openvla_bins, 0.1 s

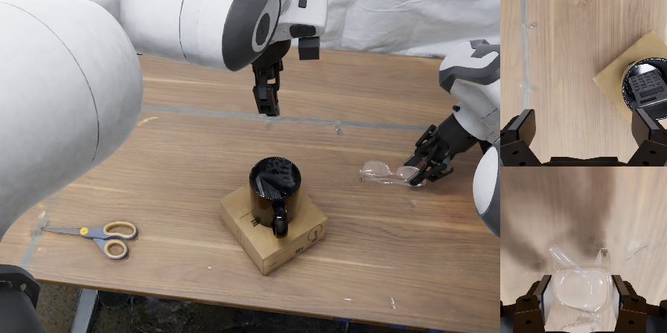R 356 9 1013, -48 60 64, -11 68 -72, 44. L 39 -124 738, 17 41 90, -9 91 -40, 76. Camera 878, 0 -57 -82

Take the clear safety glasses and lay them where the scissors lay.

128 128 128 128 128 128 11 128 128 128 128 128 128 228
